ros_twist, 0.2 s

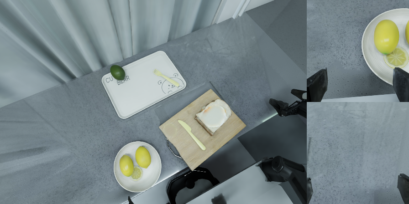R 251 -380 153, 82 -5 -57, -6 -100 0, 99. L 185 350 144, 69 5 -72, -4 -99 -10, 69. Camera 251 194 763, 32 -15 -94, -44 -90 0

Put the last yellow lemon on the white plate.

right_twist: {linear: {x: 0.000, y: 0.000, z: 0.000}, angular: {x: 0.00, y: 0.00, z: 0.00}}
right_gripper: {position: 0.099}
left_twist: {linear: {x: 0.000, y: -0.001, z: 0.001}, angular: {x: 0.00, y: 0.01, z: -0.02}}
left_gripper: {position: 0.068}
